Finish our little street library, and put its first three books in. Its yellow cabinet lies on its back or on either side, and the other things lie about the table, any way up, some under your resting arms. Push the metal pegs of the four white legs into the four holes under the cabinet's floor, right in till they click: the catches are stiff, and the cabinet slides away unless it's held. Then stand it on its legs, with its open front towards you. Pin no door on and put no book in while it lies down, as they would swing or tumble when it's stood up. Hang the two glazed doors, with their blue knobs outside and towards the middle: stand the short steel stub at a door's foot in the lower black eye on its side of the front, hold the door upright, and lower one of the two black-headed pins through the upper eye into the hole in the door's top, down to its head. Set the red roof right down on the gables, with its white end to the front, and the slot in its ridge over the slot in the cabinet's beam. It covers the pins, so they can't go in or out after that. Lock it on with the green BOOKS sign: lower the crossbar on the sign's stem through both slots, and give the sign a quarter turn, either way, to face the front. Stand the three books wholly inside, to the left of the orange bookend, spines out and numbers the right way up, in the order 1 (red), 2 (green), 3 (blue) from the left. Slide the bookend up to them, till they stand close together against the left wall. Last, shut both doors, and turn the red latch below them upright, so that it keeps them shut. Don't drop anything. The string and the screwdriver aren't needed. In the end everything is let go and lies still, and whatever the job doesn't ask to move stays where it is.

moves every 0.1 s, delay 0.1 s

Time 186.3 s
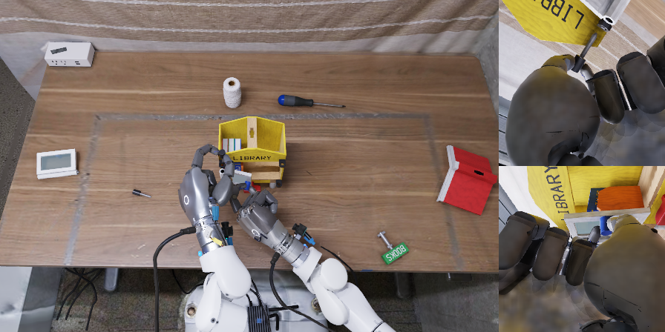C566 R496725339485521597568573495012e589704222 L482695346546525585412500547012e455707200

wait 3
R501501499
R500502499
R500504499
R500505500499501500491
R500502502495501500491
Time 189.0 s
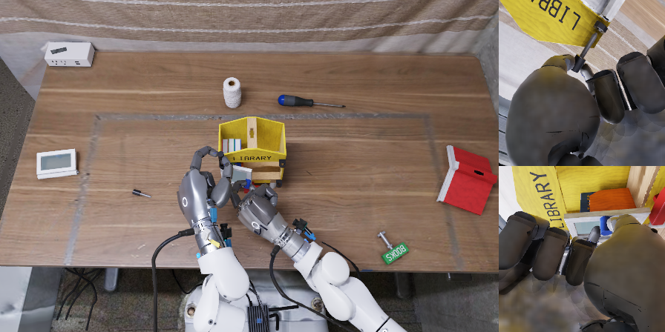C566 R496726340486534593568572485012e592703223 L481697345546524585412501547012e454707199

L500509498
L500508499
L500507499
L499508500
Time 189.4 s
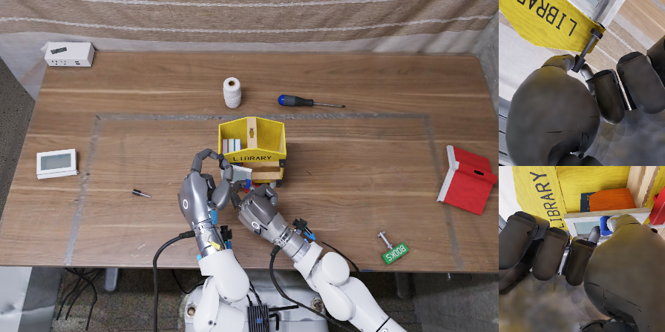C566 R496726340486534593568572485012e592703223 L481699345546524586412501547012e454707198

L499509499
L499509499
L500509499
L500508500
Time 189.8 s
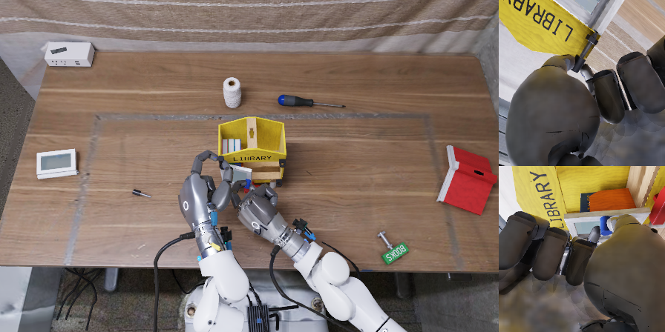C566 R496726340486534593568572485012e592703223 L481702345546524586412501547012e454707198

L500508500
L499509499
L499509499
L499511499
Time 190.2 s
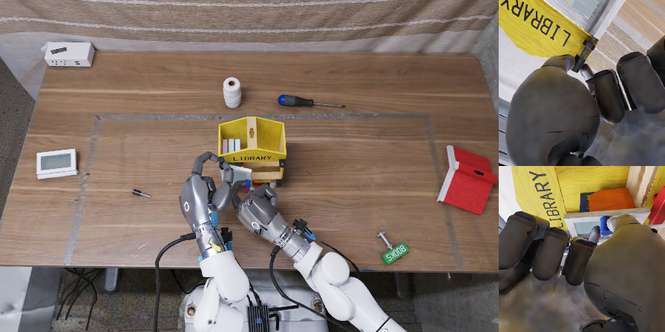C566 R496726340485534593568571485012e592703223 L481703345546524586412501547012e454707198

L500511499
L500508499
L500506499
L500504499
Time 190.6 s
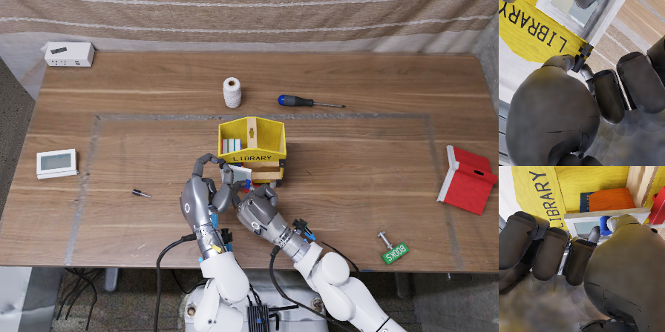C566 R496726340485534593568571485012e592703223 L481705345546524586412501547012e453707198

L499504499
L499504499
L500503499
L500503499
L500503499
R500500500500500500519 L500503499499500500517
R500500500500500500519 L500502499499500500517
R500500500500500500514 L500502499499500500514
L501497501
